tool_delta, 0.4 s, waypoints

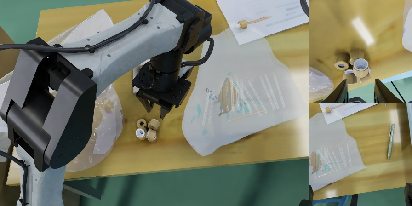R 303 402 264, 1 90 44, 100 0 -4, 98. L -27 628 240, -15 95 -29, 88 -1 -47, 30. Camera 700, -5 92 38, 100 5 0

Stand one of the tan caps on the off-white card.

L492499511500503499505
